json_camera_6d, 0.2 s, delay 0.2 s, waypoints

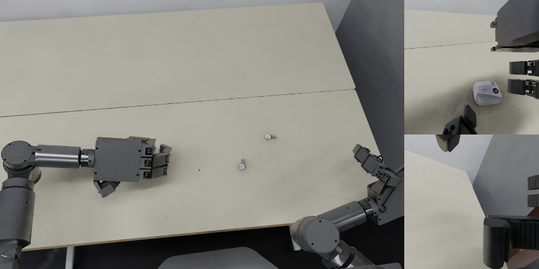R 442 56 843, -10 -65 76, -95 -17 -26, 124, tips -61 -28 152, -103 -170 146, -79 -190 142, -6 -90 64. L -166 68 914, -11 1 99, 93 -36 10, 70, tips -59 73 136, -71 149 129, -49 176 130, -11 105 32. Camera 887, 0 -48 -88
{"right": {"position": [0.442, 0.056, 0.843], "rotation": [-0.297, 0.744, 0.599, -0.950, -0.168, -0.263], "gripper": 0.124, "thumb": [-0.061, -0.028, 0.152], "index": [-0.103, -0.170, 0.146], "middle": [-0.079, -0.190, 0.142], "ring": [-0.006, -0.090, 0.064]}, "left": {"position": [-0.166, 0.068, 0.914], "rotation": [-0.355, -0.934, -0.034, 0.929, -0.356, 0.103], "gripper": 0.070, "thumb": [-0.059, 0.073, 0.136], "index": [-0.071, 0.149, 0.129], "middle": [-0.049, 0.176, 0.130], "ring": [-0.011, 0.105, 0.032]}}

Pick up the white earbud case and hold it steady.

{"right": {"position": [0.442, 0.056, 0.843], "rotation": [-0.296, 0.744, 0.599, -0.950, -0.167, -0.262], "gripper": 0.124, "thumb": [-0.060, -0.028, 0.152], "index": [-0.103, -0.170, 0.146], "middle": [-0.079, -0.190, 0.142], "ring": [-0.006, -0.090, 0.064]}, "left": {"position": [-0.160, 0.062, 0.913], "rotation": [-0.360, -0.932, -0.042, 0.928, -0.362, 0.093], "gripper": 0.070, "thumb": [-0.059, 0.073, 0.136], "index": [-0.071, 0.149, 0.129], "middle": [-0.049, 0.176, 0.130], "ring": [-0.011, 0.105, 0.032]}}
